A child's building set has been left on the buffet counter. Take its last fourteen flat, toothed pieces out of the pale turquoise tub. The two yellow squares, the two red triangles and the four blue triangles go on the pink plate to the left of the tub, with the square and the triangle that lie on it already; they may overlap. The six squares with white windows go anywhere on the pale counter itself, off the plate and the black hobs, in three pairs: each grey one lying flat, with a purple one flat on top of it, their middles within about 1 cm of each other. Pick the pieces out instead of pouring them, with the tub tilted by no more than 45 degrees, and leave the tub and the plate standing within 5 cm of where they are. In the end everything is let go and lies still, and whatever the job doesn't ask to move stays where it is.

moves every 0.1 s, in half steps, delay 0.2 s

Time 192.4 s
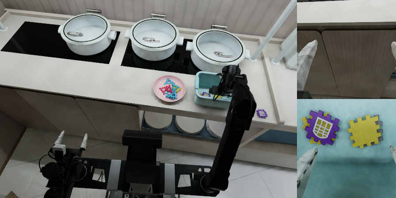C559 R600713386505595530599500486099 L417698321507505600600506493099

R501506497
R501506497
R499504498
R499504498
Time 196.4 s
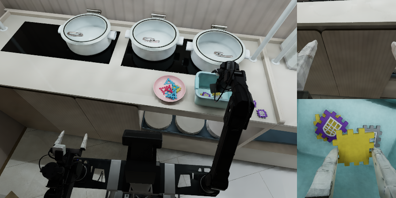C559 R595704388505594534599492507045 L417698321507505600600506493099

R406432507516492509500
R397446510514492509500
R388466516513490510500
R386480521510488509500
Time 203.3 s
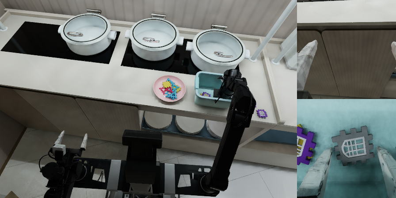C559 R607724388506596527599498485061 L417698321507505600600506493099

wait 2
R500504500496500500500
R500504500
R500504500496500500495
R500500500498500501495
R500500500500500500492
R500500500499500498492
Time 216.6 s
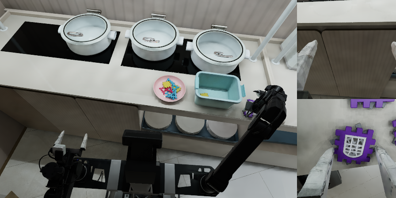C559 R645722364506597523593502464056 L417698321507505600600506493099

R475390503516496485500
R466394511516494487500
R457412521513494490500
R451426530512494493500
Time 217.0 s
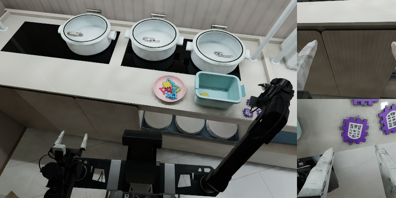C559 R642703364514594531594498466056 L417698321507505600600506493099

R429442543513490495513
R410452550511490496513
R390472549508486499519
R385490547504486500513
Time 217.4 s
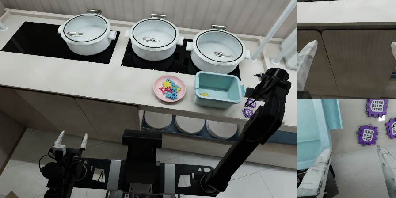C559 R630690371516591539595496470065 L417698321507505600600506493099

R389516541501486502519
R394534541497486503513
R414552533493488503512
R430564534493488503507
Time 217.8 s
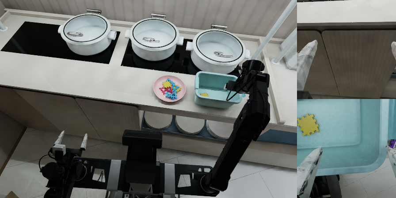C559 R609689380512590542597498477090 L417698321507505600600506493099

R450574526491492504500
R463574521488494502500
R474566515488496502500
R480560514488498502500
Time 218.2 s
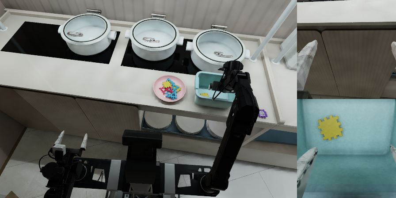C559 R597701386507592539599499484099 L417698321507505600600506493099

R488550509489500504500
R492544507491498504500
R496528506
R497520503496500501500
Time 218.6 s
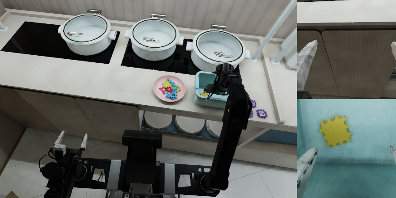C559 R593712388505595531599500485099 L417698321507505600600506493099

R496510501
R498506501
hold
hold
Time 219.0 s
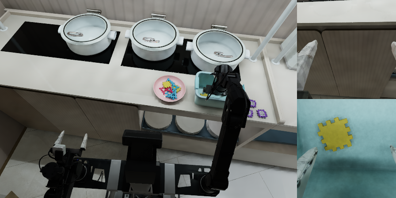C559 R593715389504596529599500486099 L417698321507505600600506493099

hold
hold
R490508519511492500460
R480516538522484500460
R473520530517476500474
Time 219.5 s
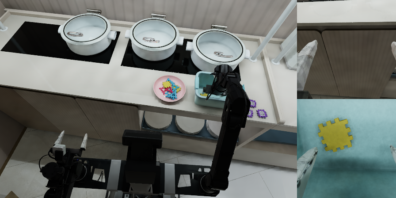C559 R593715390504595531599500486092 L417698321507505600600506493099

R474518516507470497493
R480516497496472495500
R483520485486476497500
R490526480480484497500
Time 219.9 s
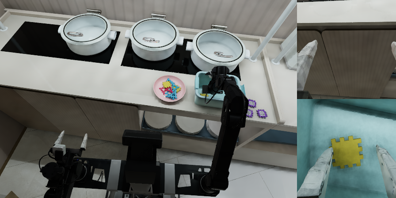C559 R589718395499592540600500504059 L417698321507505600600506493099

R496522484482490498500
R498516490489496498500
R500512494493498498500
R500508496
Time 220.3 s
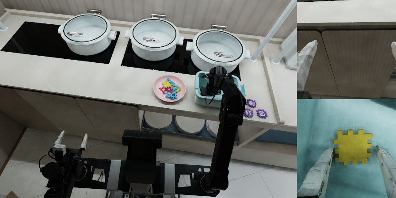C559 R587723392496596529599500514059 L417698321507505600600506493099

R499502498
hold
hold
R500502500497500499500
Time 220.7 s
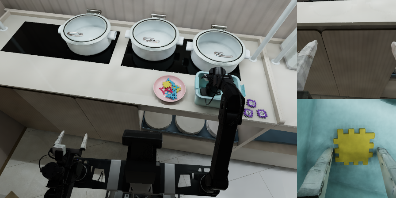C559 R587724391496596527599500515059 L417698321507505600600506493099

R500502500495500498500
R500502500496500500495
R500500500498500501495
R502500499500500500492
R502500499499500498492
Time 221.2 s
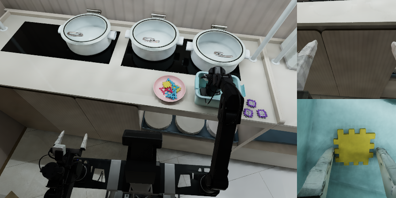C559 R587724391497597525599500515056 L417698321507505600600506493099

R501500497497500499492
R500500500498500501492
R501500502500500500492
R500502500500500500492
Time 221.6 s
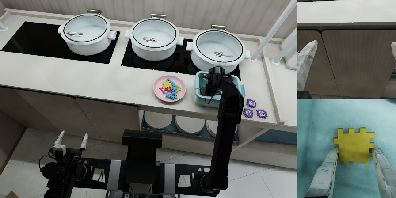C559 R587724391497597524599500515046 L417698321507505600600506493099

R499500498500500500495
R500500500500500500495
R499502498500500500506
R500500500
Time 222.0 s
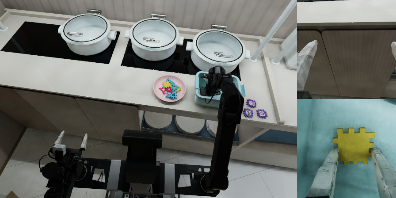C559 R587724391497597524599500515044 L417698321507505600600506493099

hold
hold
R503474501502500499504
R504448500504500500500
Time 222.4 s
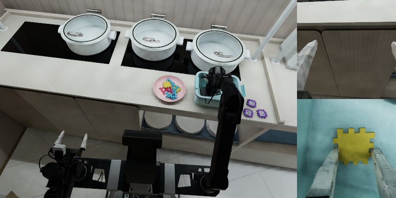C559 R587724391497597525599500515044 L417698321507505600600506493099

R507416506514502499500
R510396509520504496500
R498382505525506497500
R486380501525506499500
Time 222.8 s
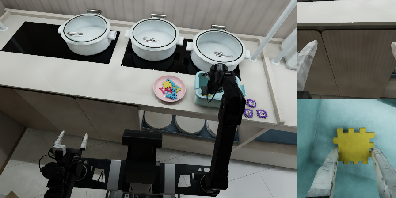C559 R587715391497596528599499515044 L417698321507505600600506493099

R455390494523506504500
R429402493523508508500
R406428496517510515500
R394448498514512520500
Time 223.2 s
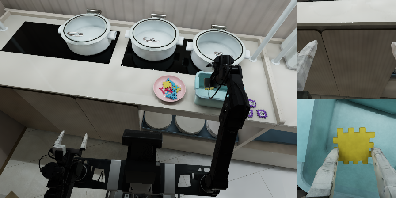C559 R582694391498591541600498508044 L417698321507505600600506493099

R388478505511512517500
R386500510506512515500
R393532518502510510500
R404558529501510504500
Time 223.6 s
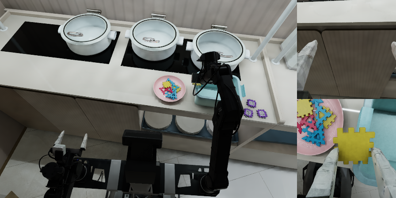C559 R562686390493587549599510497044 L417698321507505600600506493099

R425576534497508497500
R440584534493504494500
R461580539496502495500
R479570540499500496500
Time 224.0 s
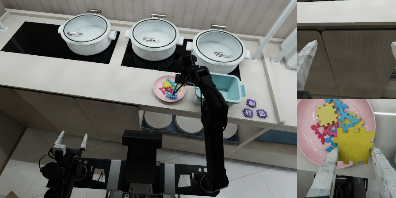C559 R545696396495587549599511491044 L417698321507505600600506493099

R497558536499498496500
R507552534499496498500
R513544527497496499500
R514540518496496500500
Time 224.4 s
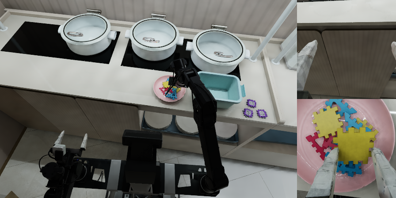C559 R541710402497588547599508491044 L417698321507505600600506493099

R508530510
R504522505496500501500
R503510501498500501514
R501504504500500500512
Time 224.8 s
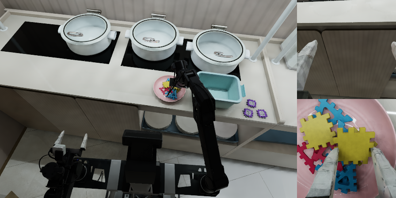C559 R543717405496589545599508493044 L417698321507505600600506493099

R501500502500500500507
hold
hold
hold
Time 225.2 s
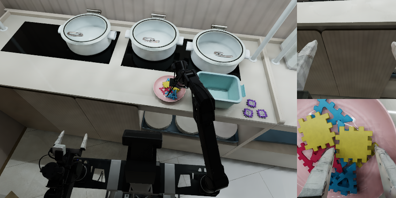C559 R543718406496589545599508493055 L417698321507505600600506493099

R491478499504500500500
R483458496509500501500
R461446489513500506509
R439440481514498508509
R447440475511496511523
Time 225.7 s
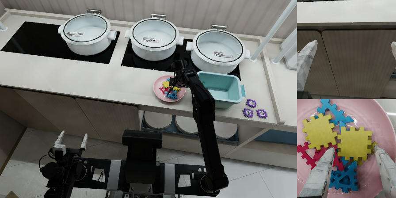C559 R542714405496588547599508493057 L417698321507505600600506493099

R466440473506496515519
R495442476504498516527
R510444481505498513518
R518460486502498510509
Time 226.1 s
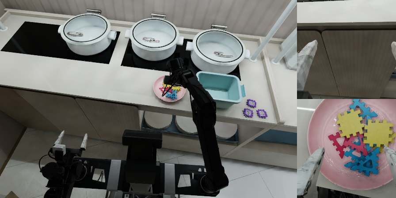C559 R533703401487584552599517497085 L417698321507505600600506493099

R515468490501498508500
R510484494
R505494496
hold
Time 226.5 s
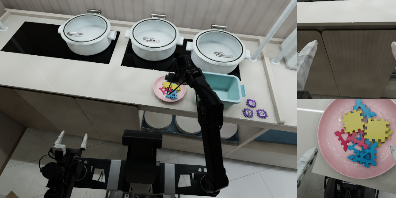C559 R535695399481582554597524498099 L417698321507505600600506493099

hold
hold
hold
hold
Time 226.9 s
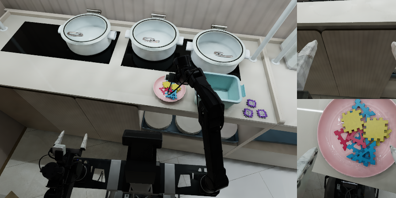C559 R536695398481582554597524498099 L417698321507505600600506493099

hold
hold
hold
hold
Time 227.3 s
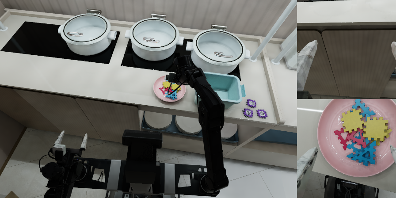C559 R536695398481582554597524498099 L417698321507505600600506493099

hold
hold
hold
hold
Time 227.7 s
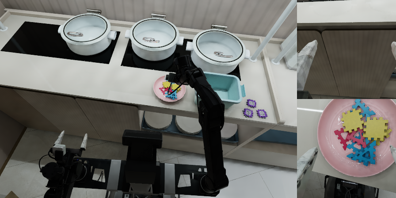C559 R536695398481582554597524498099 L417698321507505600600506493099

done
